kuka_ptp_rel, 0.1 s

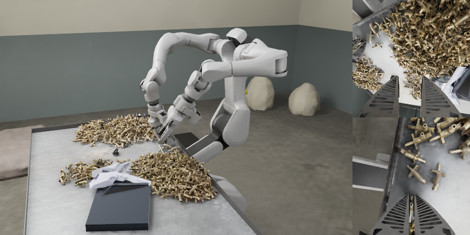R joints 18 -1 -128 -77 58 -41 58, 417 4 18, -24 -6 -97, 94 23 -24, 9. L joints -51 87 140 -114 70 -52 -7, 517 268 167, 41 -38 -83, 32 91 -25, 56. Camera 963 1684 804, -32 -88 -34, -94 35 0

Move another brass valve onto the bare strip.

R: PTP_REL {A1 1.16, A2 -0.37, A3 0.30, A4 -0.83, A5 0.20, A6 -0.26, A7 0.52}
R: GRIP(0.0)
L: GRIP(56.3)
